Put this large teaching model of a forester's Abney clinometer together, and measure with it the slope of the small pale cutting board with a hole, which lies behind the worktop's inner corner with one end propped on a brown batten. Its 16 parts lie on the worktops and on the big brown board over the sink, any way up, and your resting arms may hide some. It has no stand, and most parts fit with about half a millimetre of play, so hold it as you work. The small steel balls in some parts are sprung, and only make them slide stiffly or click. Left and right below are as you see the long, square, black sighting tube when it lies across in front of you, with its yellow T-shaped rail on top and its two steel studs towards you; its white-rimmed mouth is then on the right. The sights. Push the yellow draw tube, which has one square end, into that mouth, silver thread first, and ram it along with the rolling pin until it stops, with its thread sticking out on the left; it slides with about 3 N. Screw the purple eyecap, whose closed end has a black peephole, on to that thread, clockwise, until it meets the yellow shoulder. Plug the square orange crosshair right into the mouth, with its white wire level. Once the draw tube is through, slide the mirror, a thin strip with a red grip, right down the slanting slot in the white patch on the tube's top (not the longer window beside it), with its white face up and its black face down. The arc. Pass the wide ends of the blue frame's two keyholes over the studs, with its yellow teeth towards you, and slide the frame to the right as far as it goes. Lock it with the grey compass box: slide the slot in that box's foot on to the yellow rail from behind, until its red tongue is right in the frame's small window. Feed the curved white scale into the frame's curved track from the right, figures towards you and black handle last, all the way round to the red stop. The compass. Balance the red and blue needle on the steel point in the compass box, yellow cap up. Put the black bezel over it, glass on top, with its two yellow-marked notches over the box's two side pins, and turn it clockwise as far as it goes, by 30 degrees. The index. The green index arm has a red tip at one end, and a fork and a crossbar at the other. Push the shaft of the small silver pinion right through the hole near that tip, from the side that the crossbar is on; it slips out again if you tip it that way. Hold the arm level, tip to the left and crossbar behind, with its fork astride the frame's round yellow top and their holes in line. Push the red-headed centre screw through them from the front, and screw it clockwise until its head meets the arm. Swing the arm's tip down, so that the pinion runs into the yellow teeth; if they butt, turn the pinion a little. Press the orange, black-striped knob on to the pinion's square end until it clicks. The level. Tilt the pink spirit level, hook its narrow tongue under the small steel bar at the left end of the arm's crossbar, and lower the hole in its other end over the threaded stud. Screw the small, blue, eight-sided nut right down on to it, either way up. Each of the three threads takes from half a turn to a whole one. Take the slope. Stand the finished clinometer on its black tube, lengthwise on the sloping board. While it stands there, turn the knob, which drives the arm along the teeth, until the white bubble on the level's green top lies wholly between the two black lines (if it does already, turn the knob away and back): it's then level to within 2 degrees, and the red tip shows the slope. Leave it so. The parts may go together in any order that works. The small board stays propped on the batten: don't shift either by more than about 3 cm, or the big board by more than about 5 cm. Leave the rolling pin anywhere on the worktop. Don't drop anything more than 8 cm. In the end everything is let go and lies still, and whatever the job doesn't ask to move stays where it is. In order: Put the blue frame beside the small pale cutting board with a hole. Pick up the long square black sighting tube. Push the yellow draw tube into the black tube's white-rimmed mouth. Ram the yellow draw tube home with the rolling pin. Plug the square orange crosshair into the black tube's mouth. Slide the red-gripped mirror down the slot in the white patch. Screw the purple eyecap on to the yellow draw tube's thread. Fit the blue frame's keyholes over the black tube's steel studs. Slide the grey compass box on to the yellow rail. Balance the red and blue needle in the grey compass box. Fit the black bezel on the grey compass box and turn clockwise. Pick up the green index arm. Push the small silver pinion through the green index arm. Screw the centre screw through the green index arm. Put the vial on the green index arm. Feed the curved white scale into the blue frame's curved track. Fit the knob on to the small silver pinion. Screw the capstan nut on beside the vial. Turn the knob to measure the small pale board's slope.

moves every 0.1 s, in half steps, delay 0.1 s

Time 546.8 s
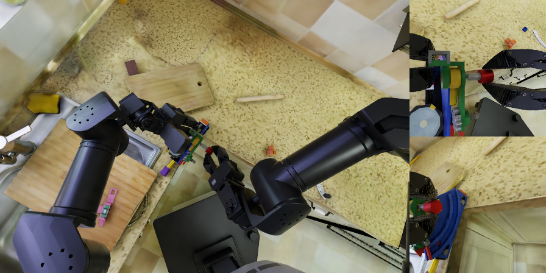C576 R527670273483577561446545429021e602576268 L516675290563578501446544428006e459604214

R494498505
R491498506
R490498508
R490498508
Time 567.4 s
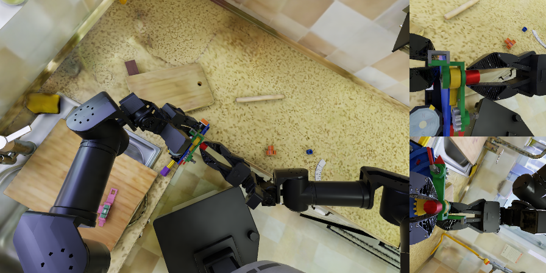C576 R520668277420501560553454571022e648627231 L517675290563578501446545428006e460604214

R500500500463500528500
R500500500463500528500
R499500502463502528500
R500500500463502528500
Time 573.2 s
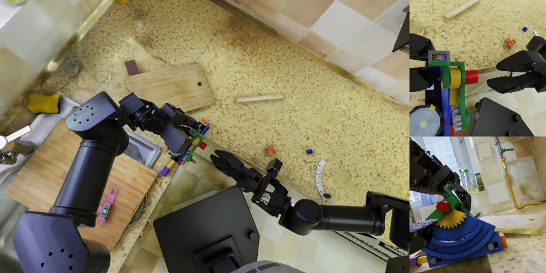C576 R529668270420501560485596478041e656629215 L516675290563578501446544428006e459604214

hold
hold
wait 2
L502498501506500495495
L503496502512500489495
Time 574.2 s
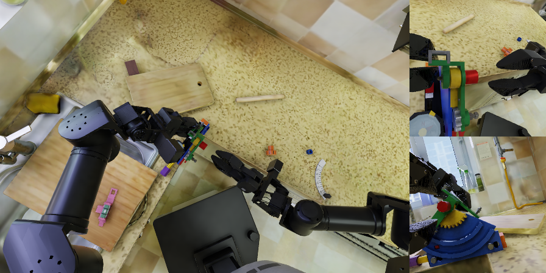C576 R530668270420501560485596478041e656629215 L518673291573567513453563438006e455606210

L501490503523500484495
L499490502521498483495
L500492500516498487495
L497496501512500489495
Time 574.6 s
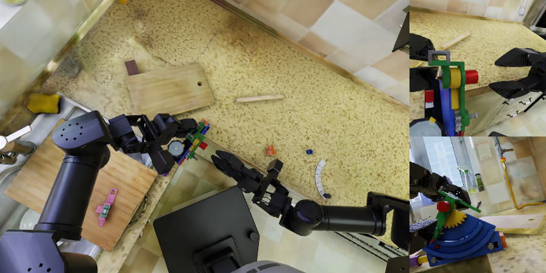C576 R530668270420501560485596478041e656629215 L518671292580556522461576448006e452609207

L500498500506500495495
hold
hold
hold
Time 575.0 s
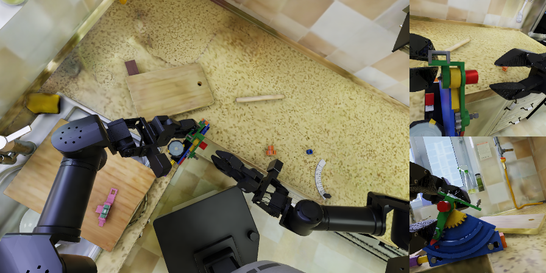C576 R530668270420501560485596478041e656629215 L518671292581553524463579450006e452610206

hold
L500496500508500496495
L500492500517500490495
L500490500523500484495
L499488502525500481495
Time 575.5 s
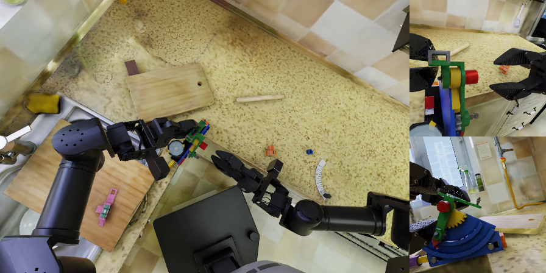C576 R530668270420501560485596478041e656629215 L518669292584547528467584457006e451611205

L497486501526500479495
L497488501526498479495
L497488501525498478495
L496488499525500481495
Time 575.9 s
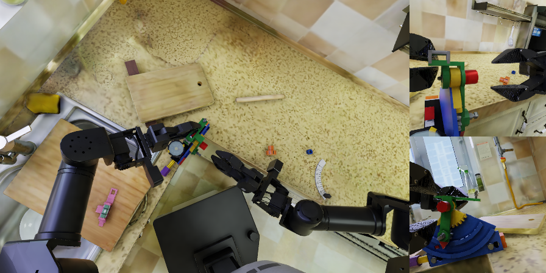C576 R530668270420501560485596478041e656629215 L518667291589528535481595475006e451614203

L497488498525500481495
L498488499525500481495
L498492499519500484495
L500494500514500490495
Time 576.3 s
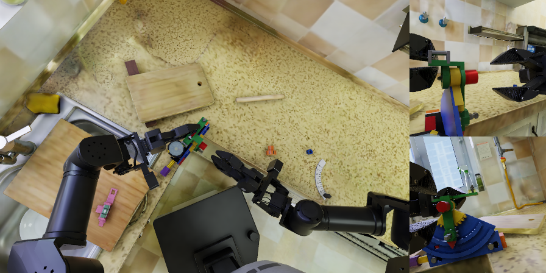C576 R530668270420501560485596478041e656629215 L517664291592508538494600492006e453616203

L500498500508498496495
hold
hold
hold
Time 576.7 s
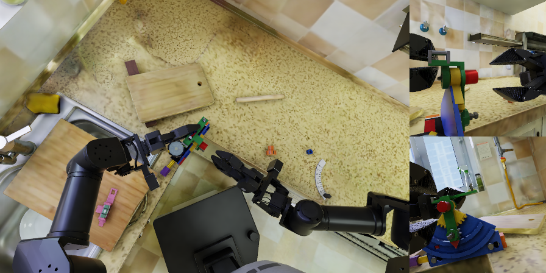C576 R530668270420501560485596478041e656629215 L518664291592503539498600497006e453618203

hold
L499500502500500500514
L499500502500500500514
L499500502500500500512
L502496501500502500505
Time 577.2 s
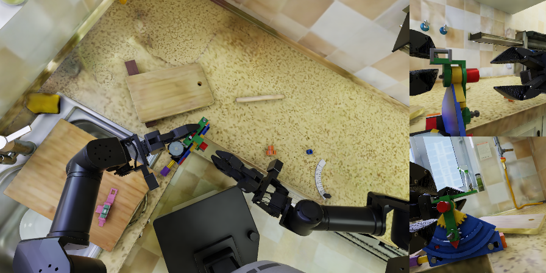C576 R530668270420501560485596478041e656629215 L517664291592504539497600497017e454617203

hold
hold
hold
hold
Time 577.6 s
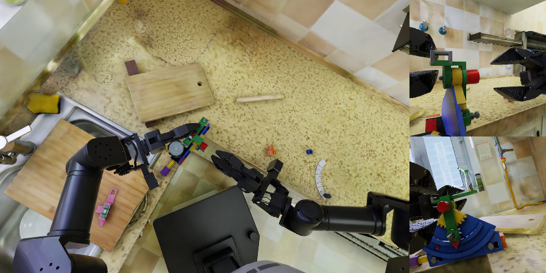C576 R530668270420501560485596478041e656629215 L517664291592504539497600497018e454617203

L484500491
L469498486
L444502476499500504509
L434502469502500508509
L450502478503500507507
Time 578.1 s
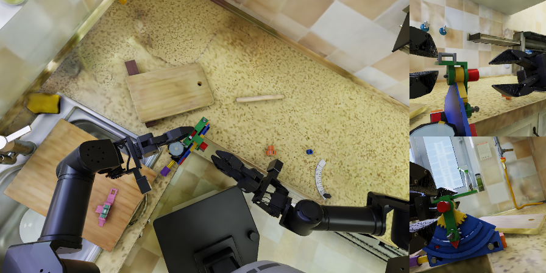C576 R530668270420501560485596478041e656629215 L511664287592505538496600497022e450616201

L455504474504502512540
L449508465506504519539
L443508466508502520530
L447512464507504522512
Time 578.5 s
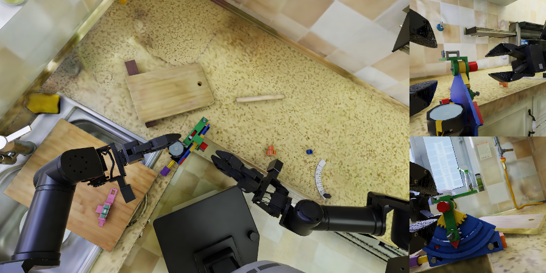C576 R530668270420501560485596478041e656629215 L501665281592513537486599500057e442613195

L449514458508506527500
L453510465507504525500
L453508463509504523500
L451514454509504526500
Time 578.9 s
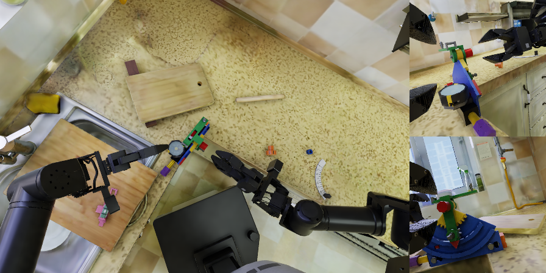C576 R530668270420501560485596478041e656629215 L491668274590527535470595506064e434608186

L456512462507502522500
L458510462506504523500
L455512457508504527500
L457508463507502522500e479488449
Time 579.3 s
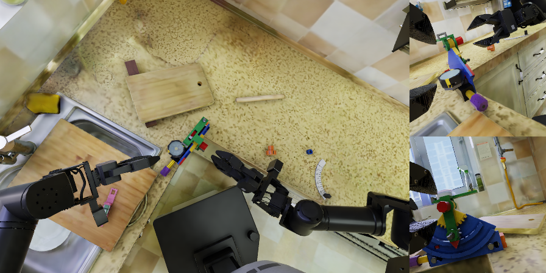C576 R530668270420501560485596478041e656629215 L483671266585540534454588511064e428604177

L458510459507502522500e481488446
L456510455509504526500
L459508464507502522500
L462506464507502522500
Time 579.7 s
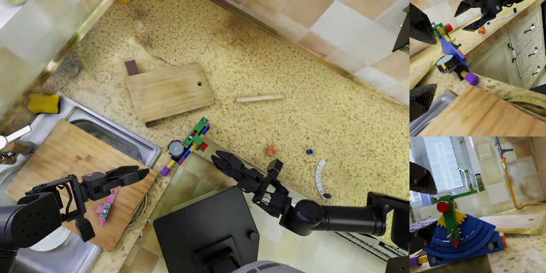C576 R530668270420500560485596478041e656629215 L474674257578553534440578516064e424600166

L455508457510504528500
L458506462507502525500
L463504462507502522500
L457508456508502527500
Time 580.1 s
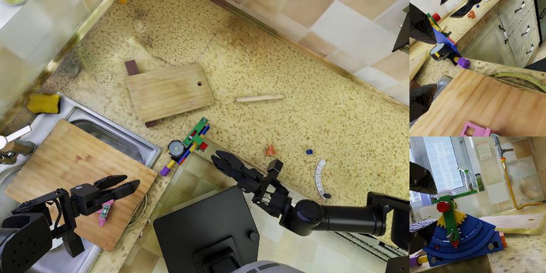C576 R530668270420500560485596478041e656629215 L466676249569563536428566521064e422595156

L461506461507500522500
L465506459507502522500
L457510453507502529500
L464508461504500522500
